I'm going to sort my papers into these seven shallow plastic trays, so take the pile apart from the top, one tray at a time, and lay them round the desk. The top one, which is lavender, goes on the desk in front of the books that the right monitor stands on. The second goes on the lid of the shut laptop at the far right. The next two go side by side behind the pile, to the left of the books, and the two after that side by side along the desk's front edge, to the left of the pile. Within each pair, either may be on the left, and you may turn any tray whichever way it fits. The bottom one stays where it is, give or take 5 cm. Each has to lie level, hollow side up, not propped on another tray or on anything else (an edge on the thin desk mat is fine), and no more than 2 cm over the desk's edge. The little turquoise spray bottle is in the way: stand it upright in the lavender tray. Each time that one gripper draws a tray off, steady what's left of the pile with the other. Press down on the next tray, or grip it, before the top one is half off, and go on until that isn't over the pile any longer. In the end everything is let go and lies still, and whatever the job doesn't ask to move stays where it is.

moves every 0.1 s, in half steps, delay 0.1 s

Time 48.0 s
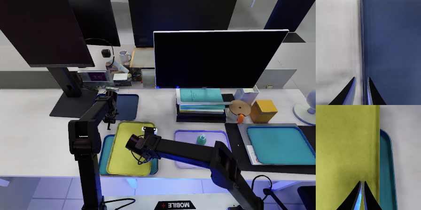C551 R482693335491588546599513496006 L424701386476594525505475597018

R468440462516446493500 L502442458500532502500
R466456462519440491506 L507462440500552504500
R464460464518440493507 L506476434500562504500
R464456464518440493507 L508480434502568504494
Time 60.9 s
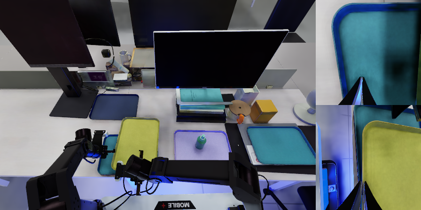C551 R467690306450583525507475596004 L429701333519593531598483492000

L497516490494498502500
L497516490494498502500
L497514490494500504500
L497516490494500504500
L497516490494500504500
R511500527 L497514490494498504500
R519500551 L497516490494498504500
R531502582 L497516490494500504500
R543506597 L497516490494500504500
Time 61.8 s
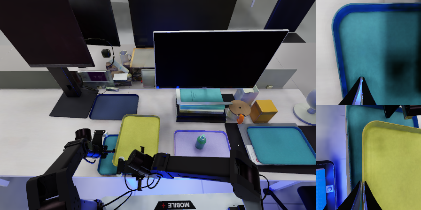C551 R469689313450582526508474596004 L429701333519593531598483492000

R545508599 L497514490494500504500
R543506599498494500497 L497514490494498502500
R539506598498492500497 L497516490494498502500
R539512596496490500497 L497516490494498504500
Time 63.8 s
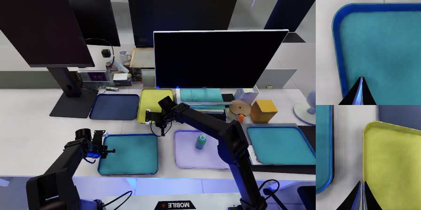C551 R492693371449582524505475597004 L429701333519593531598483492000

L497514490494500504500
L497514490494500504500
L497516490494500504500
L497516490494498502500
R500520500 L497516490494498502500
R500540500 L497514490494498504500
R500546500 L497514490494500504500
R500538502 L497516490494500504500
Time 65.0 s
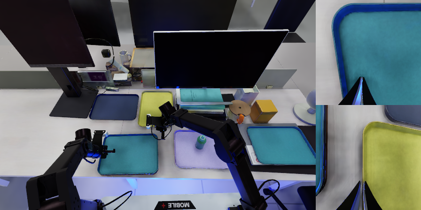C551 R492703372448582525504473596004 L429701333519593531598483492000

R502508494 L497514490494500504500
R502506494 L497514490494500504500
R500506494496502498516 L497486490494498502500
R500506494496502498516 L497458490494498502500
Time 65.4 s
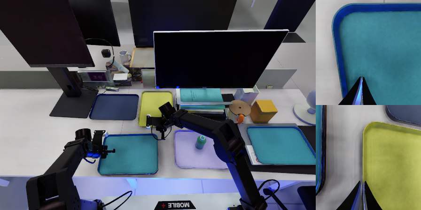C551 R492703372448582525504473596007 L429701333519594530598483492000

R502506494496502500511 L486420491496496498514
R502504494 L476400493498492492510
R502476494 L473414488499490486518
R502448496 L475432487499490484511
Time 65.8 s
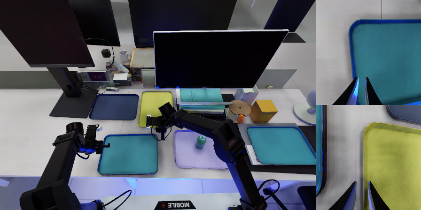C551 R493704371449583523504475597018 L424684333520592532598479497015

R497434482496516500500 L481470487499494486511
R494436466494534502500 L486498493501496490506
R493462448488550499500 L494510496498498494500
R497482442484560499500 L500506498
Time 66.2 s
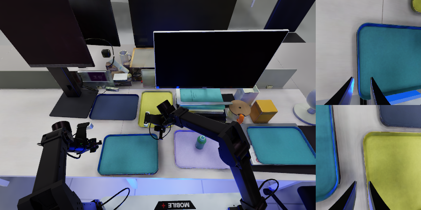C551 R491693365453583528520479596018 L421680331525591533596473501026

R501488444484564499494
R501486446484566501494
R501486448486568501494
R503488448486568501500
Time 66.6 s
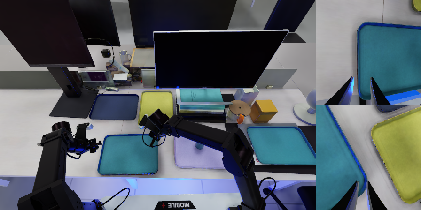C551 R489692353465587535555489583012 L421681331525591533596473501026

R505488448486568501500
R505484450486568501500
R503482450486568501500
R503488446486568499500
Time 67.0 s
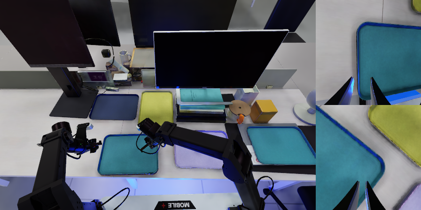C551 R488689342479590537583497555010 L421681331525591533596473501026

R507496442484568497500
R507494442486568497500
R507492442486566497491
R507492442488564495491
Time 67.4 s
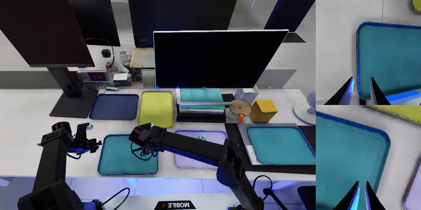C551 R486687330492594532598502518002 L421681331525591533596473501026

R512498467494540496500
R515500491498518494500
R512500505502506496500
R510498507504504496500
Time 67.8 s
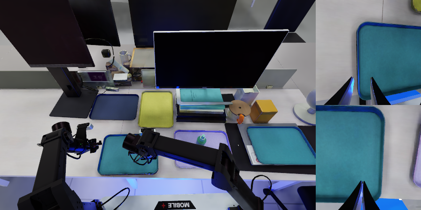C551 R486687325499596529600501502000 L421681331525591533596473501026

R508500506
R506498504
R506498504
R504498502
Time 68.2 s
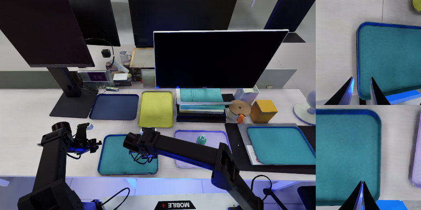C551 R487687326500595530600500501000 L421681331525591533596473501026

hold
hold
hold
L500526502
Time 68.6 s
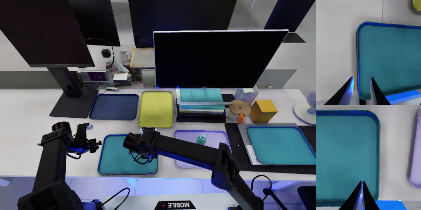C551 R487687326500595531600499500000 L421681331525591533596473501026

L500554504
L498576508
L497580512
L497562512
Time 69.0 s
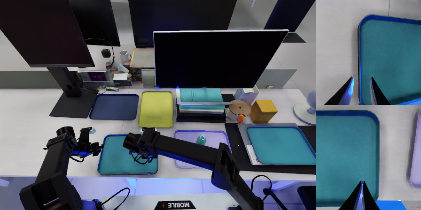C551 R487687326501595531600499500000 L421692331526591532596472501026

L497544510
L496520508
L498508504
hold
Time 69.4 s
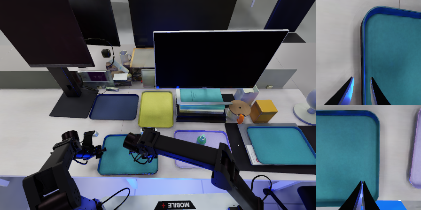C551 R487687326501595531600499500000 L421700332526591533596473500026

hold
L500500498500498500474
L500500498500498500474
L500500500500500500488
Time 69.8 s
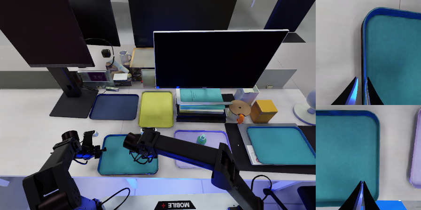C551 R487687326500595531600499500000 L421700332526591533596472500003

hold
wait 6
L498482500
L498466500
L488462499
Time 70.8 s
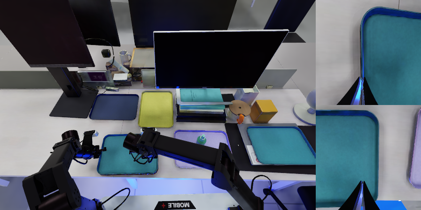C551 R487687326500595531600499500000 L420698332524592532597474501003

L482466501
L460480500502502494498
L442490499502502492498
L430494500502504492498
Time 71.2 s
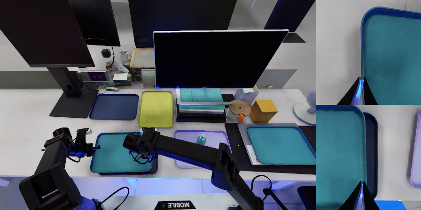C551 R487687326500595531600499500000 L410694332521593531597477503003

L428492504505504490498
L440492505507506490498
L452494503507504490498
R500526502 L484492505507504490498
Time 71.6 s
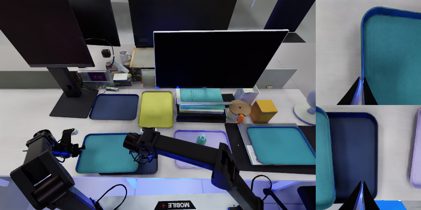C551 R487687326500595531600499500000 L394694332521593531597477503003

R500552506 L506492504507504490498
R500568508 L518492505507504490498
R497570510 L518492507507502490498
R496554508 L516492509507500490498
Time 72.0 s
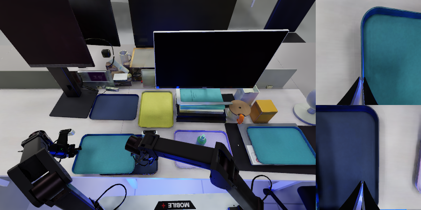C551 R488697327501595531600499499000 L393694331522593530597477502003

R496536504 L516492507507500490498
R496526502 L512494505504500492498
R498526502 L508496502
R500526502 L504498502
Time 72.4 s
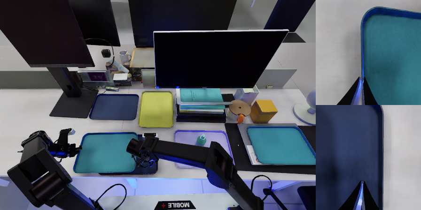C551 R487702327500595531600500499000 L395694332525591533596473501003

R500528502
R500520500
R500518500
R500518498
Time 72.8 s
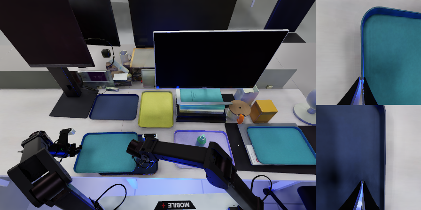C551 R487703327500595533600500499000 L395693332526591533596472501003

R500518496
R500518496
R500518496
R500518496
R500518496
R500518496
R500518496
R500518496
R500518496
R500518496
R500518496 L470500490500492500498
R500518496 L443500481500482500498
R500518496 L408502467500470500498
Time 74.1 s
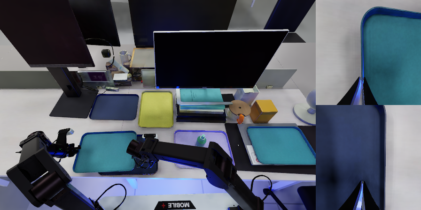C551 R487703327500595533600500499000 L390693331524591535596472506003

R500518496 L392502462498462500498
R500518496 L386502460498458500498
R500518496 L390502460498458500498
R500518496 L394502460498456500498
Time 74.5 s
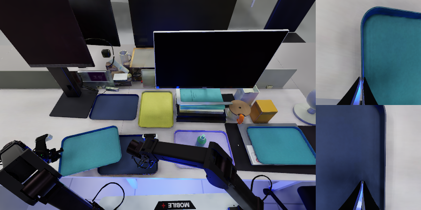C551 R487703327500595533600500499000 L369693324514591540591472531003

R500518496 L396502460498456500498
R500518496 L398504462498456500498
R500518496 L398504462498456500498
R500518496 L402506466498454500498
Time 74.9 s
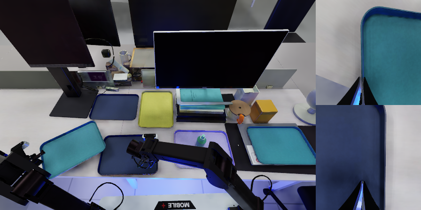C551 R487703327500595533600500499000 L349693318504590543578471555003

R500518496 L402506468498454502498
R500518498 L405508471496454502498
R500518496 L405508471496454502498
R500500496 L409510475496454502498
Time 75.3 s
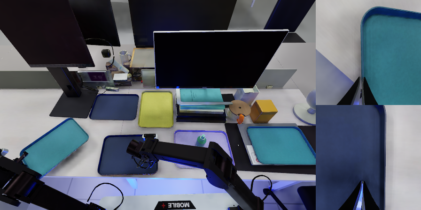C551 R487703327500595533600500499000 L332694314492591542560471575003

R500482496 L409510477496454504498
R500454496 L411510481496452504498
R500434498 L413510483498452504498
R502434496 L413508485498452504498
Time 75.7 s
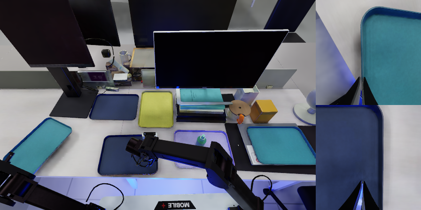C551 R487697328501595532600500499000 L317696312482591537536471589003

R504444494 L412508489496452504498
R504472494 L424506492496456504498
R502490494 L438508493496462504498
R500498496 L454512495496472504498
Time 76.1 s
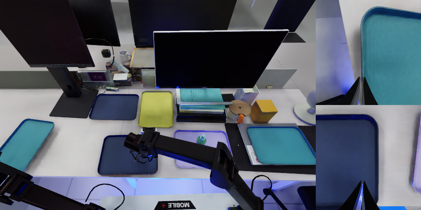C551 R488690328501595532600499499000 L304698312473591531512472595003

R498498496 L462516496496480504498
R498498496 L474524495496488504498
L482528493496492506498
L482516493496496508498
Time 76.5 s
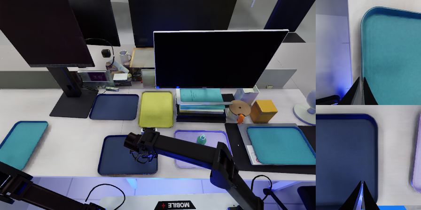C551 R487690327501595531600499499000 L301703312472592528504472596003

L482504493496498508498
L486502491496498506498
L488502491496498506498
L488502491496498506517
L488502491496498506517
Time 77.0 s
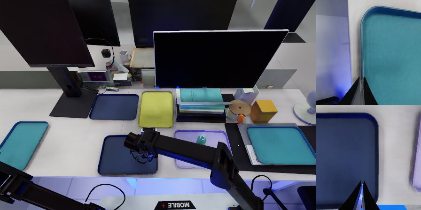C551 R487689327500595531600500500000 L300704312471591528504472596006

L490500491496498504512
L495502490494498502500
L496502492
L498502494
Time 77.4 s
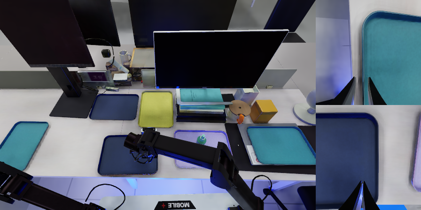C551 R487689327500595531600500500000 L299704312469591527504473596018

L500502496
hold
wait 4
L500474500
L502448500
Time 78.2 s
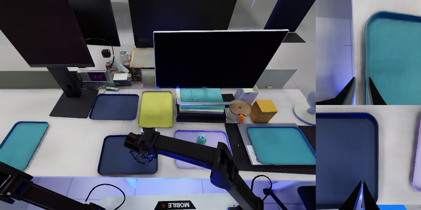C551 R487689327501595531600500500000 L299703311469592526503474596018

L518440503502506502500
L538446506502512500500
L571458518504524502500
L599472526506534504500
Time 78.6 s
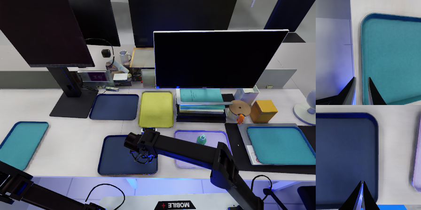C551 R487689327501595531600500500000 L306694311471592527508474596018

L614476534508544506500
L618472537507548510500
L622472537507550510500
L624476537510552509500
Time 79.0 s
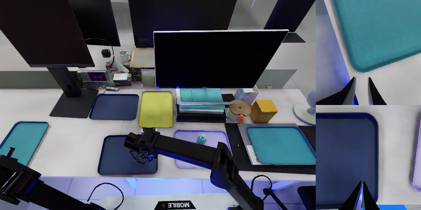C551 R487689327501595531600500500000 L330691315478590537534472590018

L626478535510554509500
L628480535508554508500
L630478535508554508500
L630480533510554507500
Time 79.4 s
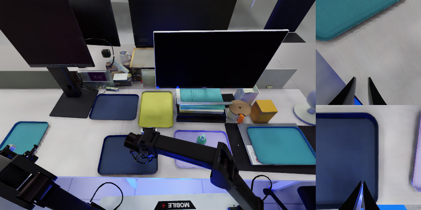C551 R487689327501595531600500500000 L355687320488588545562471573018

L632482531510552505505
L636484532508552502505
L637484530508552502500
L637484528508552502500
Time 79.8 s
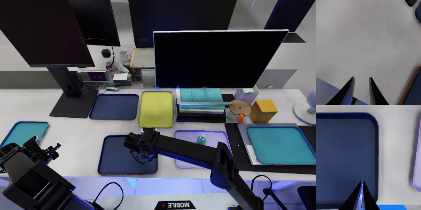C551 R487689327501595531600500500000 L380683326501586550583471548023

L639484526506550502500
L639484526506550502500
L629486523506546500500
L619490519506540500500
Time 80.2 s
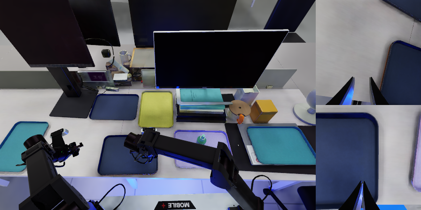C551 R487689327501595531600500500000 L405680330515585551594473519023

L593494515504530500500
L569498512502522500500
L544518506500512500500
L530532504502508498500
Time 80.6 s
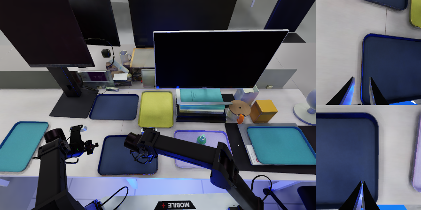C551 R487689327501595531600500500000 L419680332522584549596473503023

L514524503
L506506506
L504500506
L506500502
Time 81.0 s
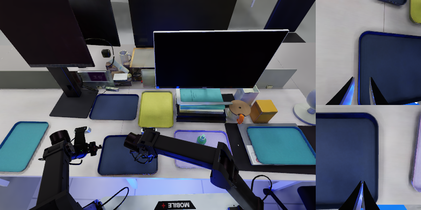C551 R487689327501595531600500500000 L420683332523584549596473502023

L506500502
L506500502
L504500502
L504500500
hold
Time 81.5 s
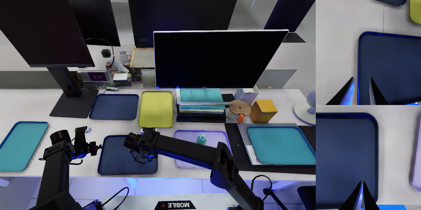C551 R487689327501595531600500500000 L421683333523584549596473501023

hold
hold
hold
L500528500
L502554500
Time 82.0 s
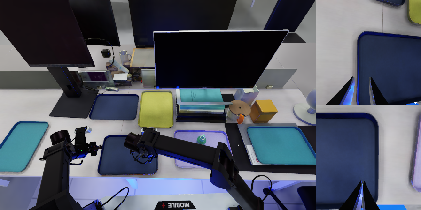C551 R487689327501595531600500500000 L421685332524584549596472501023

L500574500
L498578504
L496562506
L496542508
